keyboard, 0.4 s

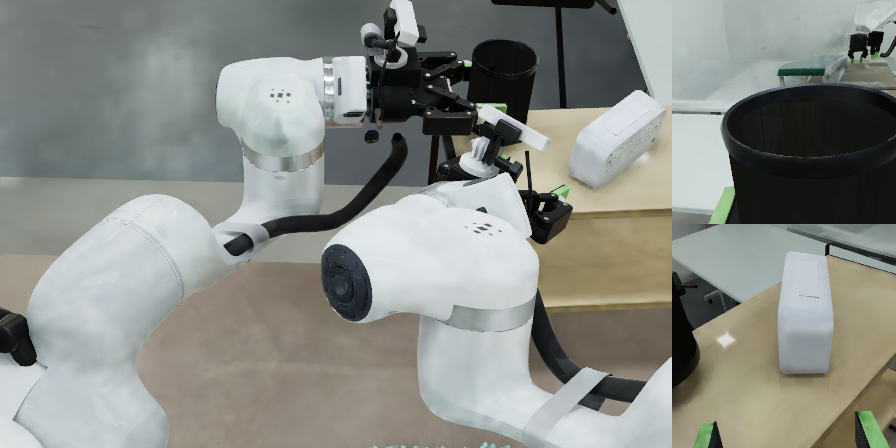R 222 665 727, 63 31 71, 75 -2 -66, 72. L 203 660 885, 100 2 5, 5 -2 -100, 80. Camera 1075, 0 71 70, 100 0 0

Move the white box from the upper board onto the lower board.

R> d6 f1 w4 i1 e2 l1 x1 L> d7 f12 w1 i1 x40
